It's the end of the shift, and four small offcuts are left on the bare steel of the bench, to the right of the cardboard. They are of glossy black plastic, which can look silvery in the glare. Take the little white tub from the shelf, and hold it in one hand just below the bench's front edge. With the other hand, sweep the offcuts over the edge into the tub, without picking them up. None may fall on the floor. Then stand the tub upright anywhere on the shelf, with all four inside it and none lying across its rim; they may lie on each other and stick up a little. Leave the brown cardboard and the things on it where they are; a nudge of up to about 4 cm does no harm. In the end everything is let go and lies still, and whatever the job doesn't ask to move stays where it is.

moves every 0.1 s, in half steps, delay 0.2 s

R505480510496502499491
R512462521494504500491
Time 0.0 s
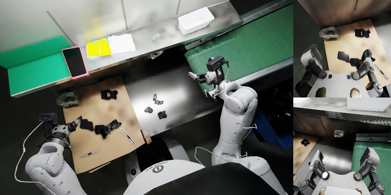C574 R564648336446528580583498556121e598675222 L399678275491557582599500510120e445669162

R518430535492504500478
R524418543488506498483
R526402550489508496473
R526404552489508496482e574422605
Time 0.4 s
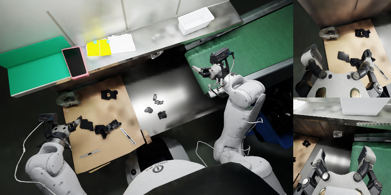C574 R567641341449534579584502554103e602672232 L399678275491557582599500510120e445669162

R523408560488506498474e585404597
R527422567485506495483
R520440569485506495478
R514452569487504496486e532406564
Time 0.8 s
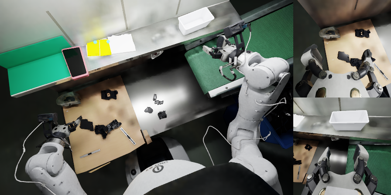C574 R572623352453543577587507549072e614657253 L399678275491557582599500510120e445669162

R508466561486504498491e531412547
R512476564487504496490
R503484564488502498492
R501488557490502499495e495442536
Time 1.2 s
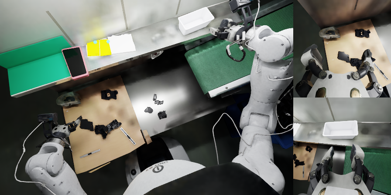C574 R574615365457552574589510545052e619640266 L399678275491557582599500510120e445669162

R500490542492502500500e503448524
R506494533494502498494
R501494530496500501494
R499496525496500501500
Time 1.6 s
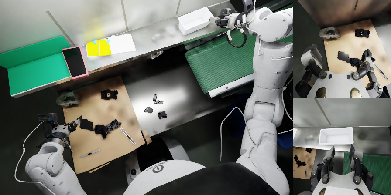C574 R575614375458557570589512544045e617630273 L399678275491557582599500510120e445669162

R500498519e506468508
R499498516496502499500e513466504
R507500517
R502496515496500499500
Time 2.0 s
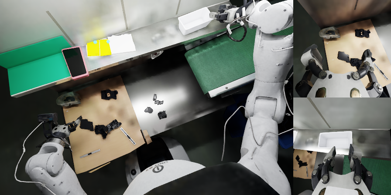C574 R574613379457559569589514544041e616626276 L399678275491557582599500510120e445669162

R500498515
R499498510e506480502
R501500504e511484497
R506500502
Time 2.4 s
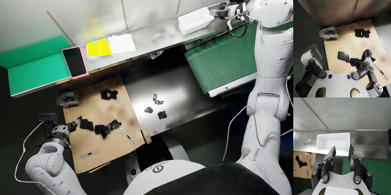C574 R574613382458560568589514543041e615622277 L399678275491557582599500510120e445669162

hold
hold
hold
hold
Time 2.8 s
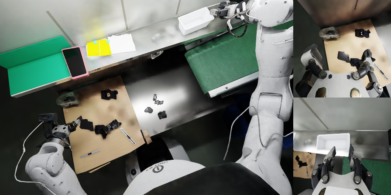C574 R575613383458561568589514543041e616620277 L399678275491557582599500510120e445669162

R502512520496502499500
R505524537492502498500
R501534544490500497491
R500536546493500496491
R495538536494500498490
R490538524496500499495
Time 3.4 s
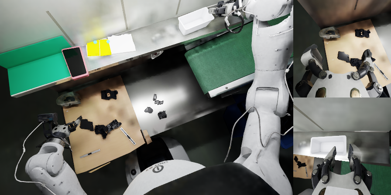C574 R576618390460564565590514541036e611618280 L399678275491557582599500510120e445669162

R491536514498500499493e497498501
R491534510e503500499
R500522506
R501508503500500500475
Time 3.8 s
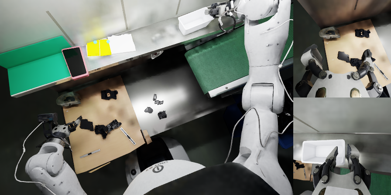C574 R574625395460566564590514541026e607616282 L399678275491557582599500510120e445669162

R500502500500498500476
R498500499500498500487
hold
hold
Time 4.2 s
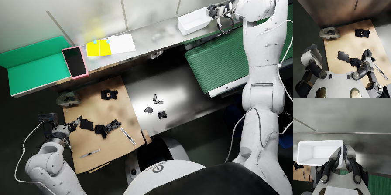C574 R574627395460566564590514541005e608616282 L399678275491557582599500510120e445669162

hold
R499492496
R502482492
R503468490
R505458491
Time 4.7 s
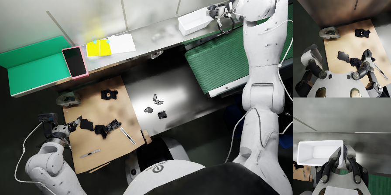C574 R574627395460567563590514542005e608616282 L399678275491557582599500510120e445669162

R502470494
R501484498
R502494501
R502496501
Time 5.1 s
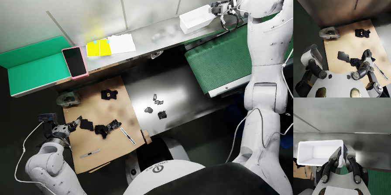C574 R574622393460566563590514542005e608614282 L399678275491557582599500510120e445669162

R500496500
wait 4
R498500474
R493500448
R492504431
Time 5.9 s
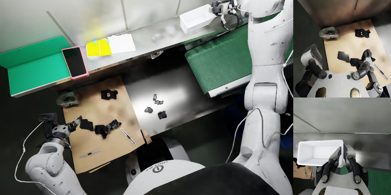C574 R574621392460566564590514542006e610615281 L399678275491557582599500510120e445669162

R491508426
R492508424
R496508453e544498467
R494506452e544492467
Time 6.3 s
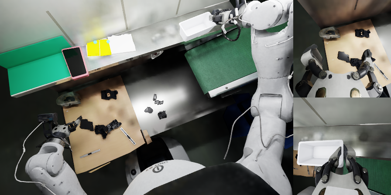C574 R573620379460565564590515541006e619620275 L399678275491557582599500510120e445669162

R494506439
R490504426
R496506453
R493516456
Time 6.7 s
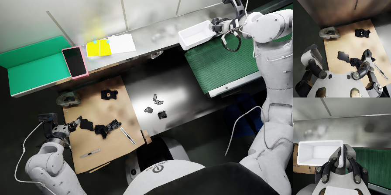C574 R571621368460566564590515541006e628620267 L399678275491557582599500510120e445669162

R486528443
R483534432
R492526458
R489538469499502497496
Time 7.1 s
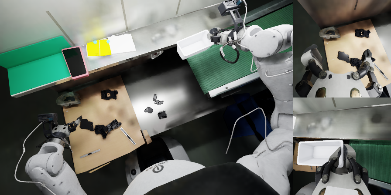C574 R569623357460565564590515541006e635619260 L399678275491557582599500510120e445669162

R482554471
R476570461
R487548475
R486550479
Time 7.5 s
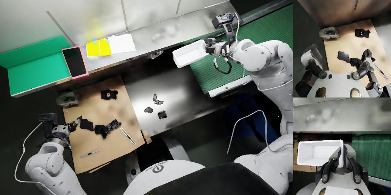C574 R565631350460565565590515540006e640616253 L399678275491557582599500510120e445669162

R481560480
R476578470497502497496
R486554479
R483552480
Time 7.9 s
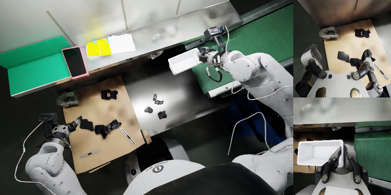C574 R562641346461565565591514540006e642614250 L399678275491557582599500510120e445669162

R481560481
R476578470
R484552478
R484552478
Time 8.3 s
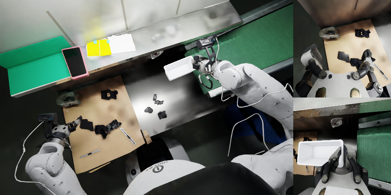C574 R558651343462565566591514539006e643615250 L399678275491557582599500510120e445669162

R479560479500502500496
R474576469
R480552477
R481552480
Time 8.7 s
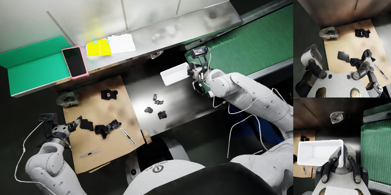C574 R555662339463565566592513538006e642617250 L399678275491557582599500510120e445669162

R479560479500502500496
R472576468
R480552477
R482548476
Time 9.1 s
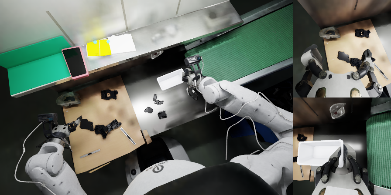C574 R551672335464565567592513537006e641622250 L399678275491557582599500510120e445669162

R481556473
R476574461496502501496
R484552472
R487546469 L511504499498504499500
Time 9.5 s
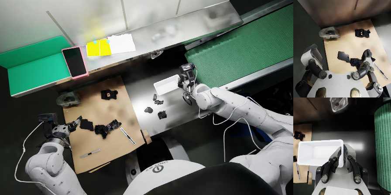C574 R547682331464565567592514537006e639628250 L399678275491557582599500510120e445669162

R490552464 L521506498497508501500
R485566447 L528510498496512501500
R489546461e494530486 L519508500497508501500
R493538456e498524480 L530510499495512503500
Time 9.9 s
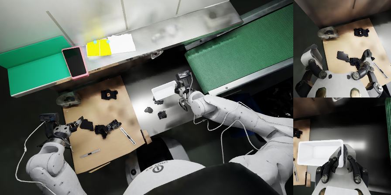C574 R545692325464565567592514536006e638633249 L401678275494558581600501507120e445669161

R496538446 L549516496493518502500
R492548432 L560518496493522502500
R494536452 L539514497496514501500
R499528448498500499496 L540514498493516502500
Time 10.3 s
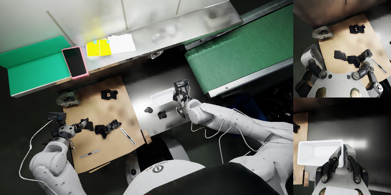C574 R544699316464565567592514536006e637637246 L409681274501561579600502497120e444668160

R504524439 L554518496491520501500
R504532420 L564520497491524501500
R504524447 L541514496495516503500
R506516445e508502473 L540514498495516503500
